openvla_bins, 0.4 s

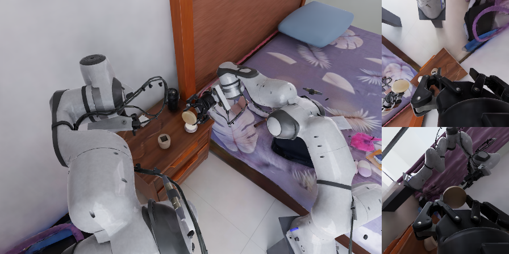R -6 -44 1041, -58 57 -58, -51 -81 -30, 73. L -262 31 875, 0 62 79, -100 6 -5, 89. Camera 1053, 0 -62 -79

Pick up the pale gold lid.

176 58 111 93 104 191 94 128 128 128 128 128 128 255
